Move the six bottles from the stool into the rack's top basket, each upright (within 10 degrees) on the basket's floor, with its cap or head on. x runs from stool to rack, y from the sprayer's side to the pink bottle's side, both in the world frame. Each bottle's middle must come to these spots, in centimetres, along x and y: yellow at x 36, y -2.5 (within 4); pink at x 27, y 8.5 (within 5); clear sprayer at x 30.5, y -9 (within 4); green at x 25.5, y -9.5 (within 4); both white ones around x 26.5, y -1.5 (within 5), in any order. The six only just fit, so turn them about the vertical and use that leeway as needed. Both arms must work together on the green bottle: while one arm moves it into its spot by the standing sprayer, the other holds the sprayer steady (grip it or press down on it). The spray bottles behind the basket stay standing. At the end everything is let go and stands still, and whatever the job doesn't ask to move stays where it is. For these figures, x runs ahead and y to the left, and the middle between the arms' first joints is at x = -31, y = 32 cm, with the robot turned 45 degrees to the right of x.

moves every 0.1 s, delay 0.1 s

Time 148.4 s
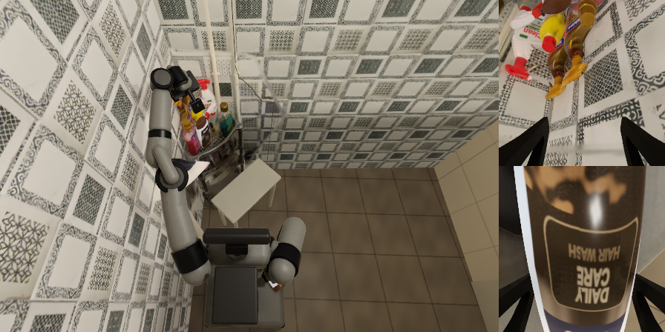C562 R532928295501600500586499552079e528792288 L435687432470586541421502438059e446665331

Re504500499
hold
hold
hold
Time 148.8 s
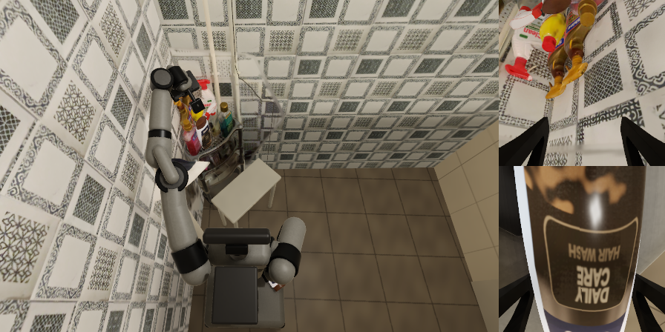C562 R532928295500600500586500552079e528792288 L435687432470586541421502438059e446665331

R501500500
R501499500
R500500500
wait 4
R502500499e499500496
R505499499500500499490e496500486
R507497499e494499475
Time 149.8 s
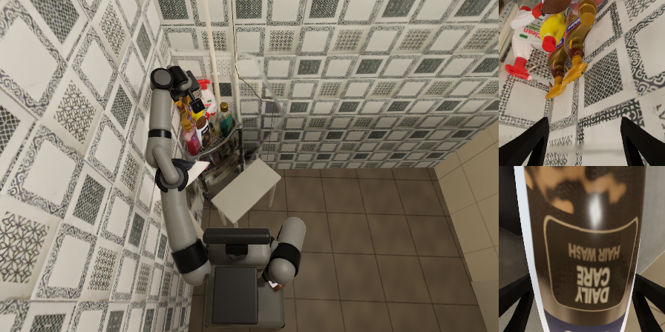C562 R532928295499600500586501552079e528792287 L435687432470586541421502438059e446665331

R506494499e493498468
R502491498e492496466
R498490496e492495469
R495492495e495496478
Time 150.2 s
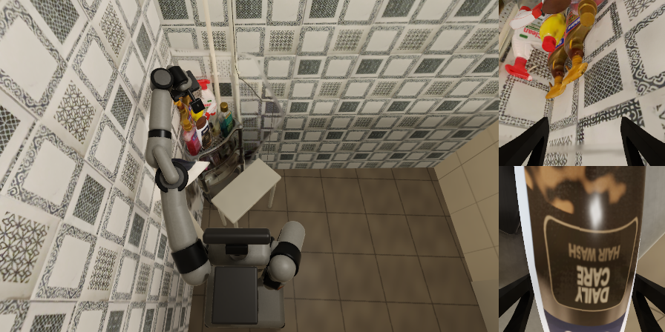C562 R534924296501600500585499552079e524791276 L435687432470586541421502438059e446665331

R495496497e498498489
hold
hold
R500499502
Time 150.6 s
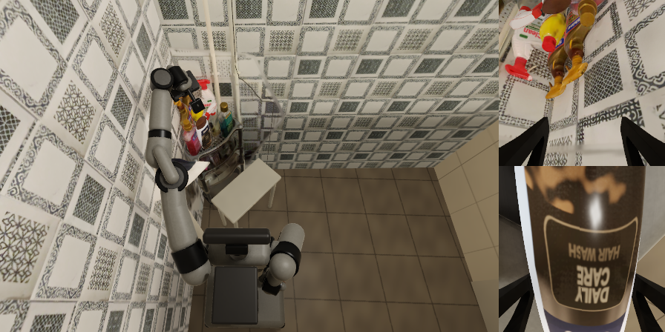C562 R533924294500600499585500552079e523791272 L435687432470586541421502438059e446665331

R500499502
hold
hold
hold
